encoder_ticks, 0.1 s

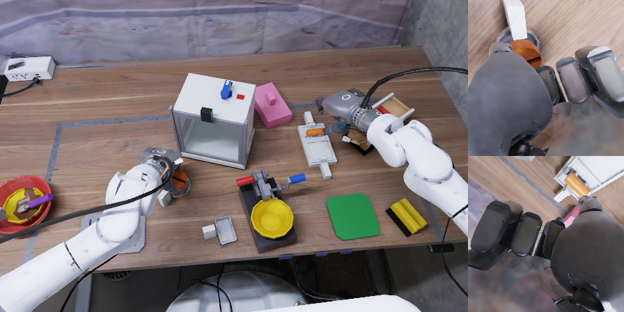R joints -52 -57 -17 -108 -44 -7 23, 610 -272 113, 31 1 -95, -95 -5 -31, 37, tips -34 -134 249, -32 -181 250, -8 -135 152, 11 -139 143, 32 -146 135. L joints 34 53 56 -122 53 40 -44, 511 145 40, 1 0 -100, 100 2 1, 50, tips -25 137 243, -24 197 242, 0 141 147, 18 145 139, 35 150 128. Camera 36 32 885, 53 -5 -84, -10 -100 0
1458,1396,1853,816,1550,1964,2315,37,-34,-134,249,-32,-181,250,-8,-135,152,11,-139,143,32,-146,135,2431,2651,2684,656,2654,2500,1544,50,-25,137,243,-24,197,242,0,141,147,18,145,139,35,150,128

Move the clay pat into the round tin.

1458,1396,1853,816,1550,1964,2315,40,-34,-134,249,-31,-181,250,-9,-135,152,11,-139,143,32,-146,135,2439,2649,2684,665,2648,2496,1562,50,-25,137,243,-24,197,242,0,141,147,18,145,139,35,150,128
